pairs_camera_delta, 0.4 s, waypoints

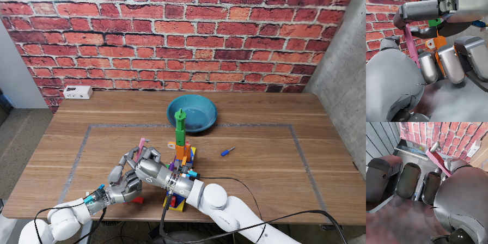R -146 91 767, -38 -65 65, 80 12 59, 10, tips -15 -147 242, -14 -164 243, -3 -137 150, 18 -140 143, 34 -151 127. L -156 118 784, 46 -88 -9, 79 36 49, 43, tips -49 140 239, -48 191 239, -19 146 142, 0 150 131, 19 159 122. Camera 890, 0 -66 -75

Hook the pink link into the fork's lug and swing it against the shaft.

R: position x=+0 y=+1 z=+0 grip=-10 thumb thumb_x=+0 thumb_y=+0 thumb_z=+0 index index_x=+0 index_y=+0 index_z=+0 middle middle_x=+0 middle_y=+0 middle_z=+0 | L: position x=+1 y=-2 z=-1 rotation rx=+0.5 ry=+0.0 rz=+0.0 grip=-43 thumb thumb_x=+8 thumb_y=+16 thumb_z=-5 index index_x=+7 index_y=-17 index_z=-5
